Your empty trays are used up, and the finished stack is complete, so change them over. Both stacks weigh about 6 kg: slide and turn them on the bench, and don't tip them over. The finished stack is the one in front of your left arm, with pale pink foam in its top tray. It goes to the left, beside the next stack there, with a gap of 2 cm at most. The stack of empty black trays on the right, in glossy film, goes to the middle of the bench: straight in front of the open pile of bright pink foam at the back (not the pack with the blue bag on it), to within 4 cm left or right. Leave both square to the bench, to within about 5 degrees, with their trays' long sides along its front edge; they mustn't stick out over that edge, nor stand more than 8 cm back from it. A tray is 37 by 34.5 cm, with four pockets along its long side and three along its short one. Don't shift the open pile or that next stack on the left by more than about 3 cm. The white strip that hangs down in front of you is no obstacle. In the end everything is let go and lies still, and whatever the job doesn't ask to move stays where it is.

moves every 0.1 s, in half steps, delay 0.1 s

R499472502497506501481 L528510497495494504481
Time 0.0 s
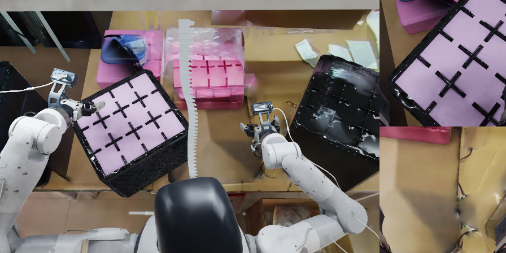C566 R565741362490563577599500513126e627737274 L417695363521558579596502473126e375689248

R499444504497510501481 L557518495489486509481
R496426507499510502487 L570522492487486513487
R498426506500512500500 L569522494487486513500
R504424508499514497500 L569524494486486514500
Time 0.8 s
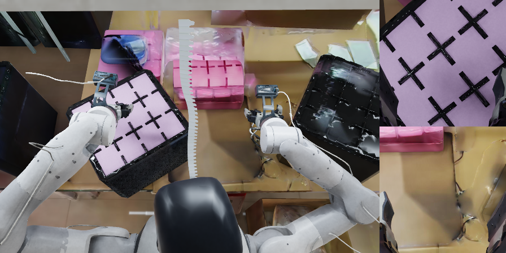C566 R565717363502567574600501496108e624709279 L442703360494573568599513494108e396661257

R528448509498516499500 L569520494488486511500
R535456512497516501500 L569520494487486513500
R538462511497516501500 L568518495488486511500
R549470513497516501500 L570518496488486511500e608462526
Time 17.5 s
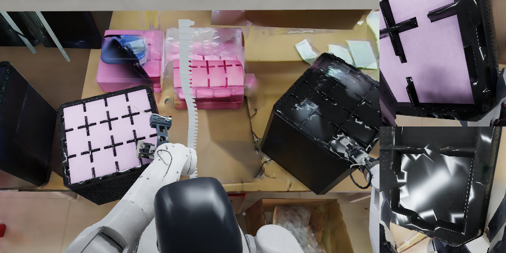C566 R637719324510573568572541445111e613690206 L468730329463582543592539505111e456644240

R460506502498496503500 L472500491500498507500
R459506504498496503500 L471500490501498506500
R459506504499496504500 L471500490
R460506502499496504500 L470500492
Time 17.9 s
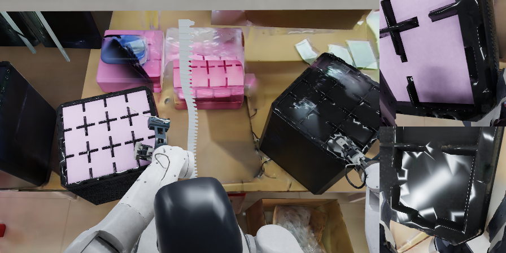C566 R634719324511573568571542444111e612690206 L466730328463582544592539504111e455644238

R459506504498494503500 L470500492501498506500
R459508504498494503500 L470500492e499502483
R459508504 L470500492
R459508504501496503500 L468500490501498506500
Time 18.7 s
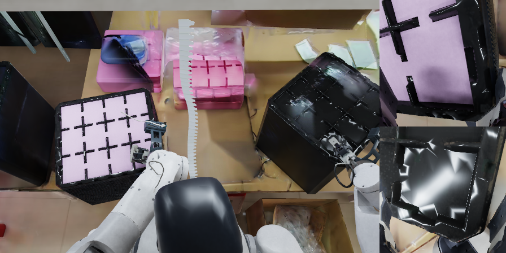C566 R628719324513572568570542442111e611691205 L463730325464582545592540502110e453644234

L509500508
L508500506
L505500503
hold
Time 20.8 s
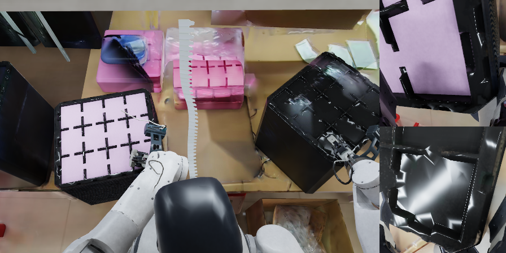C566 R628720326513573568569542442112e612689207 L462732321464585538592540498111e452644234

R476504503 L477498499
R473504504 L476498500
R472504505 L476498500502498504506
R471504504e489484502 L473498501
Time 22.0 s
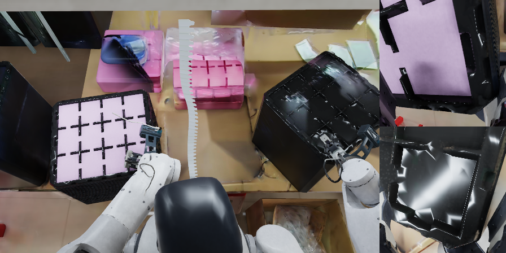C566 R622720327516572567567542439109e609685207 L458732319466586538592539494112e448644232

R500500500500500500500 L500500500
L508500503
L506500502
L506500502
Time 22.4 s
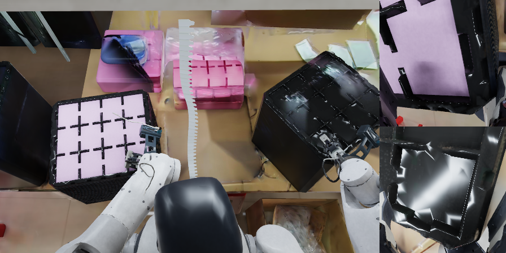C566 R621720327515573567567542439109e609685207 L459732319466586538592539495108e448644232

L502498501500502500514
hold
L502498501502500501495
L500500500502500501488
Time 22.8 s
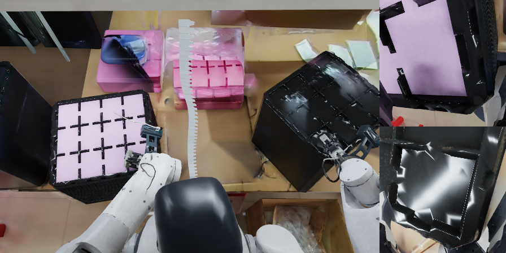C566 R621720327515573567567542439109e609685207 L459732320465586538592539494117e448644233

L500500500500500500491
hold
hold
hold
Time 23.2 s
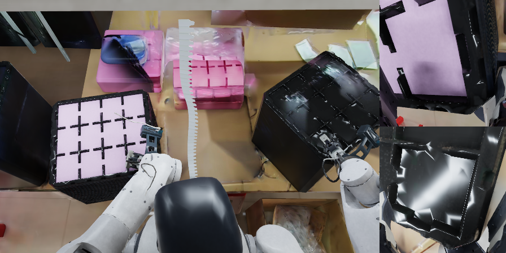C566 R621720327515573567567542439109e609685207 L459732319465586538592540494109e448644233

hold
R497500501 L497498501
R493500503 L493498500
R491500503 L491498499
R486500503e481478499 L491500499
R483500503e477474499 L488500499
R483502503 L484500499
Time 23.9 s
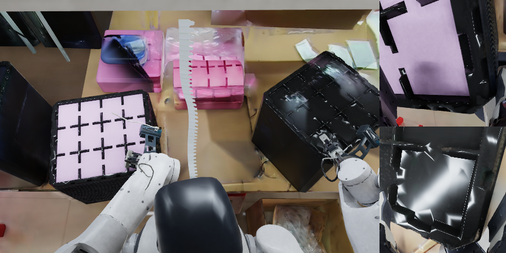C566 R621720327517572567567542438110e607683207 L459732320467586538592538494109e447644232

R481502504 L482500498502500504500
R478502504 L479498498
R475502505e484484502 L478498497
R475502505e480480501 L477500499
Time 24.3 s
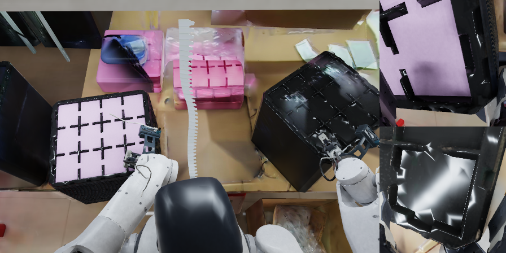C566 R620720328518572567566542438111e605681207 L458732319467586539592538492111e446644231

R476504503 L477500499
R476504503 L476498500501498506507
R473504504 L473498501501498506500
R473504504 L473498501501496506500
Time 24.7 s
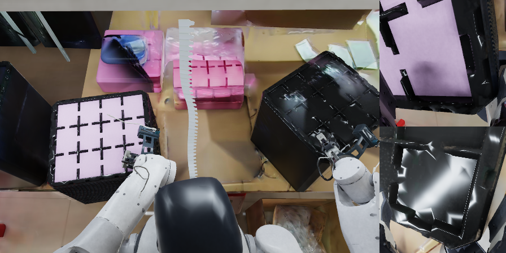C566 R619720328518572567566541438111e603678207 L457732319468586539592538491112e445644231

R473504504e484486502 L473498501501496506500
R473504504e482484502 L473498501503496507500
R473504504 L472498503504496505500
R473504504 L470498502504496505500
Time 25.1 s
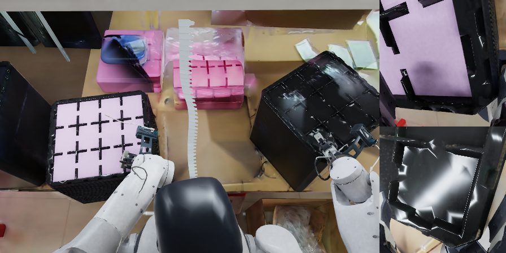C566 R617720328518572567566541438111e601677207 L456732319468586539592538492113e444644230

R471504504 L469498503501496506500
R471504504 L471498504501498506500
R471504504e487488501 L471498504503496507500
R471504504e483486501 L472498503503496507500
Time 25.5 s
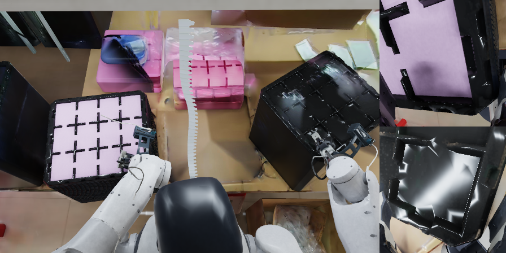C566 R614720329518572567566541438111e600676207 L453732319468586539592538491113e443644230

R473504504501498503500 L469498503503496507500
R472504503 L469496503503496507500
R471504504 L469498503503496507500
R471504504 L472498503504498505500
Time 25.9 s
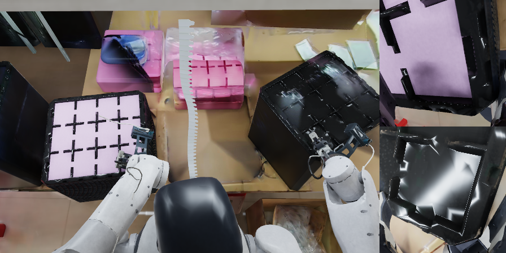C566 R613720329519572567566542437111e598674208 L451732319467586539592539492113e443645229

R471504504e485486504 L471498504
R473504504501498503500e481484504 L471496504
R473504504 L471496504
R472504505 L472496505
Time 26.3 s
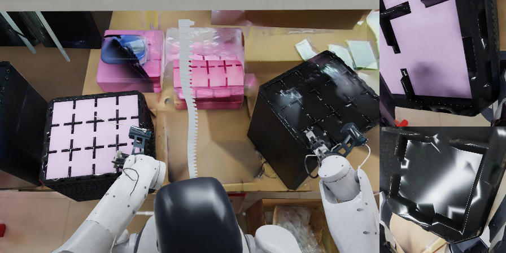C566 R610720330520571567565542436111e596672208 L449732319467586539591539491113e441645229

R471504504 L472496505502498504500
R472504505498498503500 L472496505
R473504504e484486506 L472496505503498507500
R472504505e481486504 L474496507503498507500
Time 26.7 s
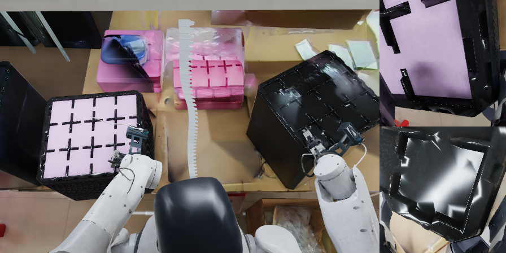C566 R608720330520572566564541435111e595671209 L447732319467586539591539490113e440645228

R475504505 L472496505
R472504505501498503500 L469496506
R472504505 L471496507
R500500500500500500500 L500500500500500500500
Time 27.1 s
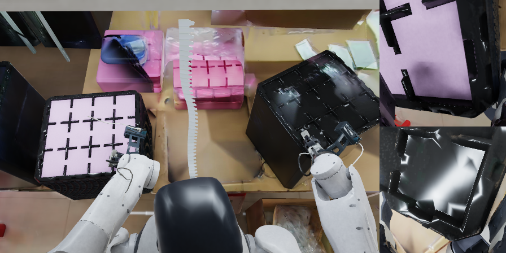C566 R607720330521572566563541434110e593669210 L445732320467586539591540490113e439645228

R500500500500500500500 L500500500
R512500496 L508500498
R509500497 L506500499
R507498497 L504500498
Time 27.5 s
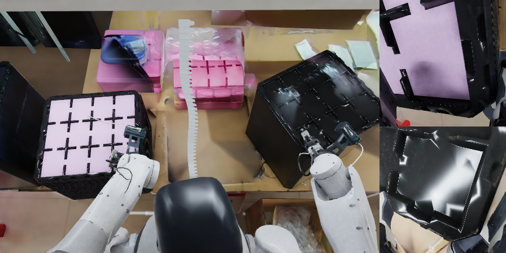C566 R607720330521572566564541435108e593669210 L446732319467586539591540490109e439645229

hold
R503498499500500500514
hold
R503498499502502501495
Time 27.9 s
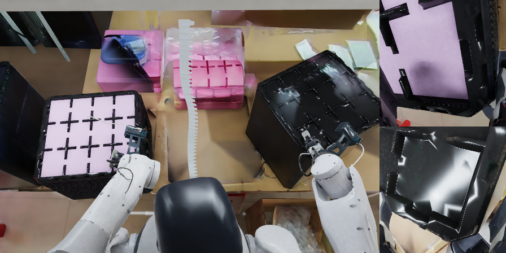C566 R607720330521572566564541435120e593670209 L446732319467586539591540490109e439645229

R503498499502502501488
R503500499500500500491
hold
hold
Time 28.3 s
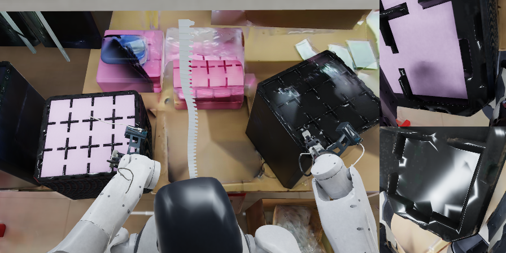C566 R607720330521572566564541435109e593670209 L446732319467586539591540490109e439645228

hold
R498500499 L496500502
R494500501 L493498503
R493500503 L491498503
R491500503 L491500503
R491500503e481488504 L486498503
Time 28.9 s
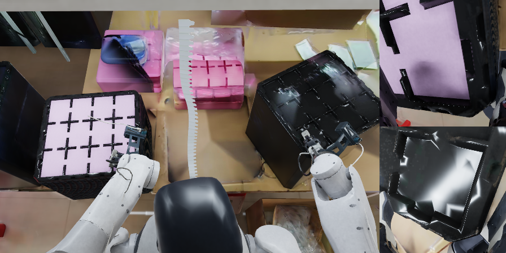C566 R607720330521572566563541435109e592669210 L446732319467586539591540490109e439645228

R488500504e478486504 L483498503
R485500504 L481498504
R482500505 L481496504
R479500505501496503500 L478496504
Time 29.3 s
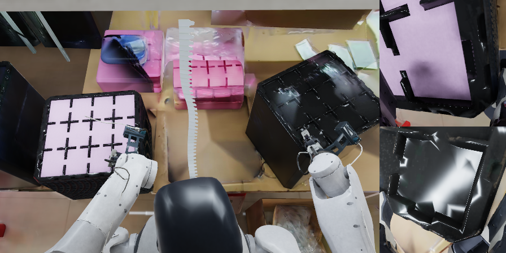C566 R607720331523572566563540433110e590667210 L445732320469587539592538489111e438645228

R477500506501496503500 L475496505502498504500
R477500506501496503500 L474496507504498505500
R477500506501494503500 L476496508504498505500
R477500506501494503500 L476496508504498505500
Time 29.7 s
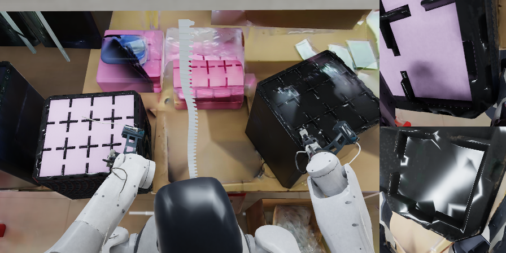C566 R605720331523572565563541433111e589667211 L444732320469587539592538488113e437645228

R477500506502494504500e488492504 L474496507501498506500
R476500508502496504500e486492503 L474496507501498506500
R479500505501496503506 L474496507502496504500
R477500506 L474496507504496505500
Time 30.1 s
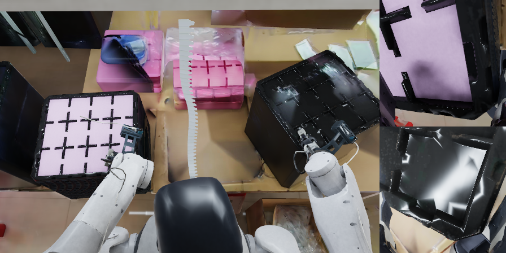C566 R604720331522572566563541434112e588666211 L442732320469586539591539487113e437645228

R474500507 L473496508504498505500
R474500507 L473494508504498505500
R477500506 L473494508504498505500
R477500506 L474494509504498505500
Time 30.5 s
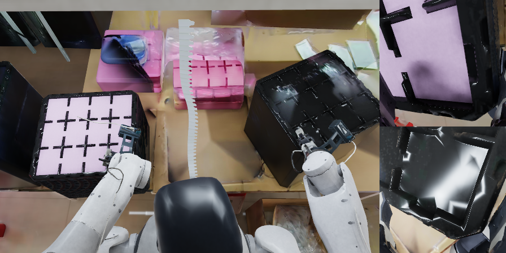C566 R602720332522572566563541434111e588666212 L441732320469586540591539487113e436645228

R476500508 L474494509
R476500508501496503500 L473494511502496504500
R476500508502494504500 L473494511502496504500
R476500508502494504500 L473494511504498505500
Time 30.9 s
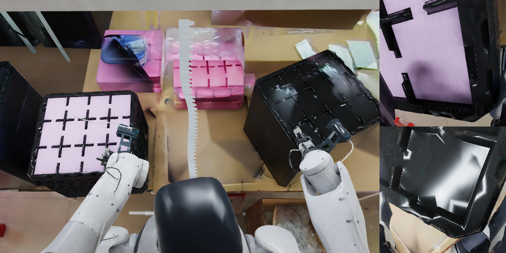C566 R601720333522572566563541434112e587665212 L439732321468586540591539487113e436645228

R474500507502496504500e489494505 L473494511504498505500
R473500508e487492506 L474494509504498505500
R474500507 L473494508
R500500500500500500500 L500500500500500500500
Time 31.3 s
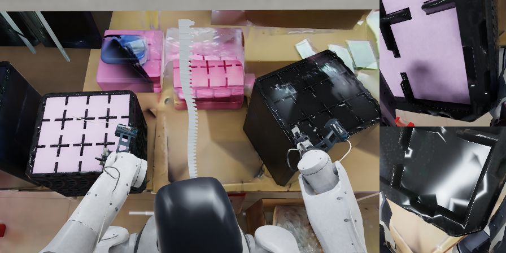C566 R599720333521572566562542434112e586664213 L438732321469586540591539487111e435645228

R500500500 L500500500500500500500
R508500496 L511500498
R507500497 L508500498
R506500499 L504500501
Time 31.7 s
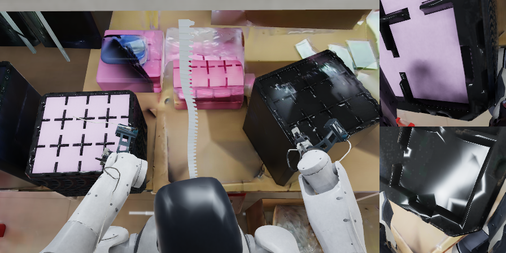C566 R599720333521572566563542434108e585664213 L439732321469586540591540486109e435645228

R500500500500500500514
hold
R500500500500500500496
R500500500500500500488
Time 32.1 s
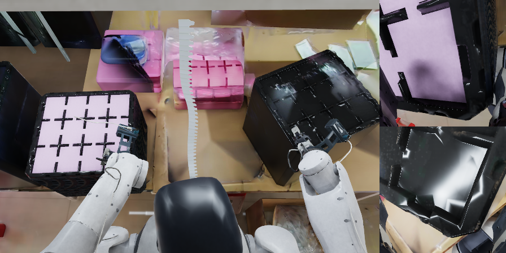C566 R599720333521572566563542434117e585664213 L439732321469586540591540486109e436645228

R500498500500500500491
hold
hold
hold
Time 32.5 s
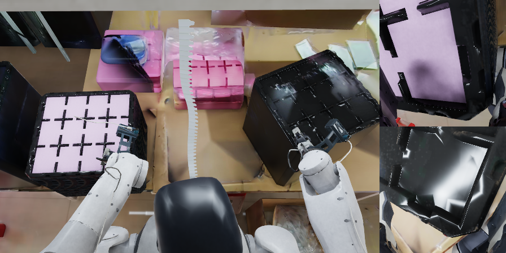C566 R599720333521572566563542434109e585664213 L439732321469586540591540486109e435645228

hold
R497500501 L497498501
R494500501 L493498503
R493500503 L492498502
R492500504 L492498502
R489500505 L493498503
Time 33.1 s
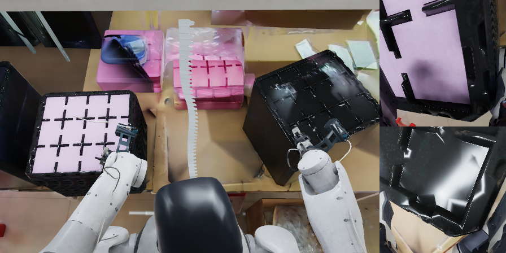C566 R599720333522572566562542434109e585664213 L438732321469586540591540486109e435645228

R487498506 L491496503
R484498506 L488496504
R483498508 L485494504
R480498508 L484494506
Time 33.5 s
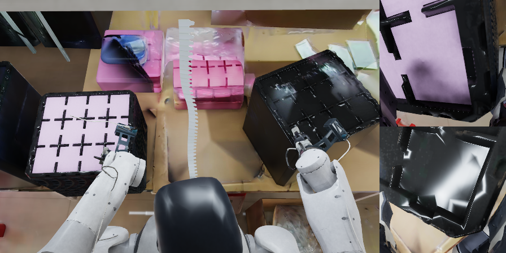C566 R599720333523572565562541433111e585663214 L438732321470587540591538485110e435645228

R478496507 L481492507
R480496508501496503506 L480492508504498505500
R480496508 L479492510504498505500
R480496508 L479492510505498503500
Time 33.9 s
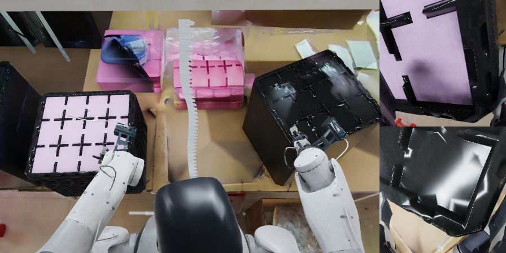C566 R597720334523573565562541433112e584663215 L437732322470587539591538484112e434645228

R480496508 L479492510505496503500
R480496508 L479492510504496505500
R480496508503496502500 L476492510504496505500
R480496508503494502500 L475492512504496505500
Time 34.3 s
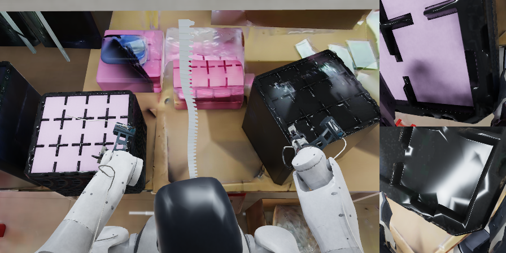C566 R596720334523573565561541433112e583662215 L436732322470587540591538484113e434645228

R480498508503494502500e486494503 L475492512504496505500
R477498509503494502500e485494504 L478492512505498503500
R479498510 L476492510505498503500
R500500500500500500500 L500500500500500500500
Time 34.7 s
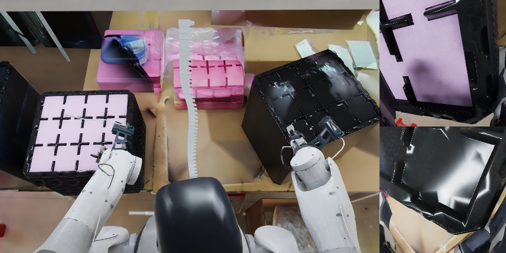C566 R595720335522572566562541433112e582662215 L435732323470587539591539484111e434645229

L500500500
R508500498 L509500497
R508500498 L508500496
R506498499 L505500496
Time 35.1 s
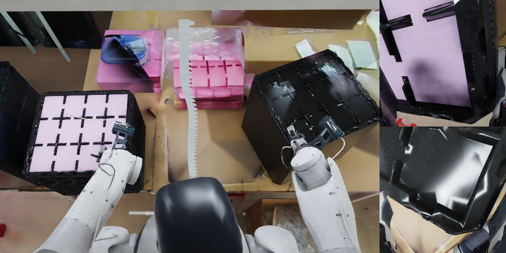C566 R596720335522572565562541433109e582662215 L436732323470587539591539485109e434645229

R500498500
R500500500500500500514
hold
R500500500500500500496
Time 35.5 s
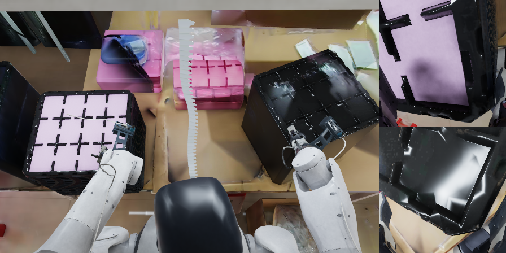C566 R596720335522572566562541434116e582662215 L436732322470587539591539485109e434645229

R500500500500500500488
R500500500500500500491
hold
hold
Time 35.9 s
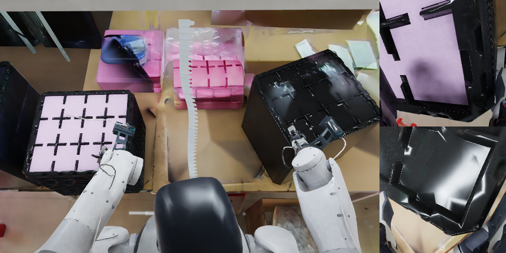C566 R596720335522572566562541434109e582662215 L436732322470587539591539485109e434645228

hold
R497498501 L497500501500502500500
R493498503 L495498504
R492498504 L492496504
R491498506 L492496504
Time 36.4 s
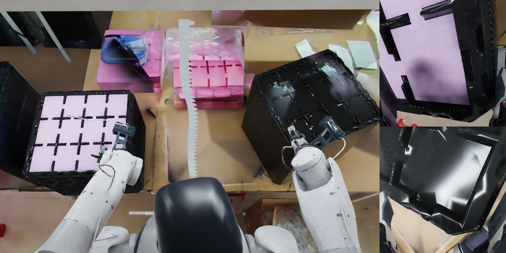C566 R596720335522573565562541433109e582662215 L435732322470587539591539484109e434645228

R488496507 L492496504
R486496507 L489494505
R483496508 L487492506503500502500
R482494509 L486490507
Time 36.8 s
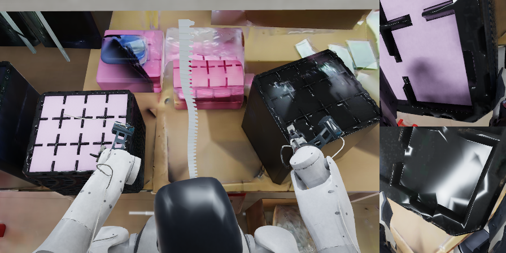C566 R595720335524573564561540432111e581661216 L435732322471587539591538483109e433645228

R480494508 L483490508
R479494510503496502500 L482490509
R479494510503496502506 L481488511
R479494510503496502500 L481488511505496503500
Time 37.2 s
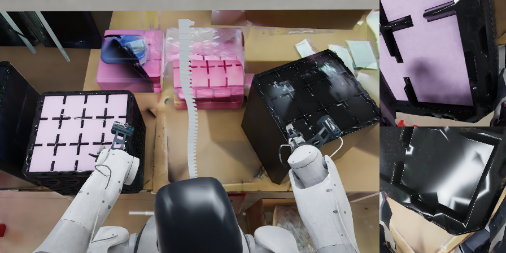C566 R594720335524573564561540432112e580661217 L435732322472588539591538482111e433646228

R479494510503496502500 L479488513505496503500
R479494510503494502500 L478488514505496503500
R479494510503494502500 L478488514507498504500
R479494510 L478488514506498506500
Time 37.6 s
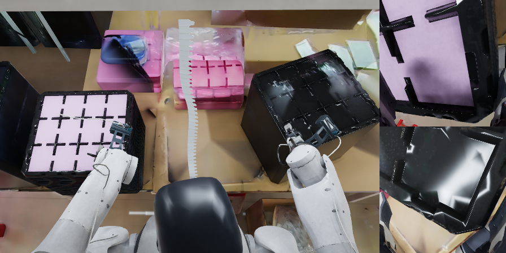C566 R593720336523573565561541432112e580660217 L434732323472588539591537482112e433646228

R478494512 L477488513506498506500
R478494512 L477488513505496503500
R478494512 L477488513505496503500
R479494510 L479488513505498503500
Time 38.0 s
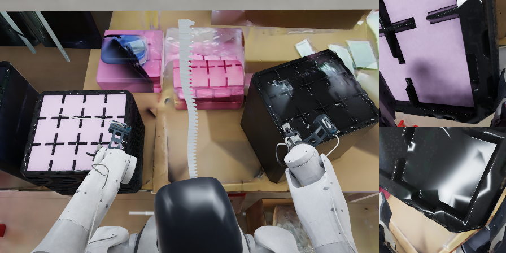C566 R592720336523573565561541432112e580660218 L433732323471587540591538482113e432646228

R479494510 L478488514506498506500
R478494512 L478488514506496506500
R478494512 L478488514507496504500
R479494510 L477488513507496504500
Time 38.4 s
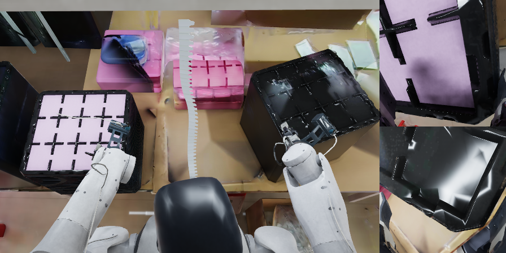C566 R590719337523573565561541432112e579659218 L432731324471587540591538482113e432646228

R479494510503496502500 L477490513504496505500
R478494512503496502500 L477490513504498505500
R478494512503494502500 L477490513504498505500
R479494510503494502500 L475488512507496504500
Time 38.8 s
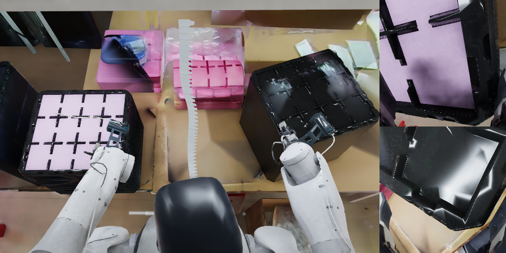C566 R589719338523573565561541432112e578659219 L431731324471587540591539482113e432645229

R481494511e489496505 L477488513507496504500
R477494513e487494508 L477490513504498505500
R478494512 L477490513504498505500
R478494512 L477490513505496503500
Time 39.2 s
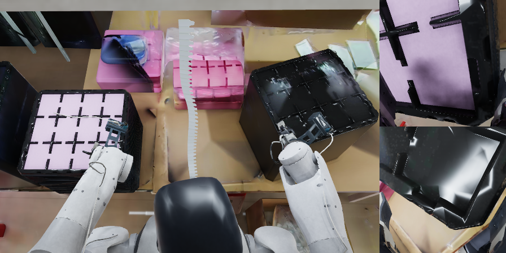C566 R587719338522573565561542433112e577658220 L430731325471587541590539482113e432646229

R479494513 L475488512507496504500
R479494513 L475488512506496506500
R479494513502498501500 L478490512504496505500
R479494513 L478490512504498505500
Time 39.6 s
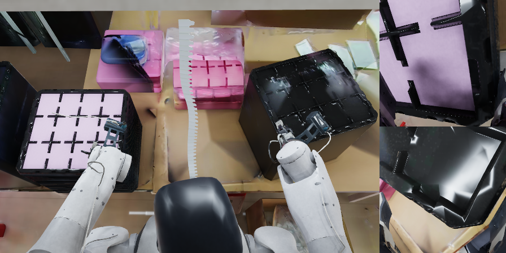C566 R586719339522573565561542433112e576658220 L429731325471586541590539483113e431646229

R479494513 L477490513505498503500
R479494513 L475490512505496503500
R479494513 L475490512504496505500
R481494511 L475490512504496505500
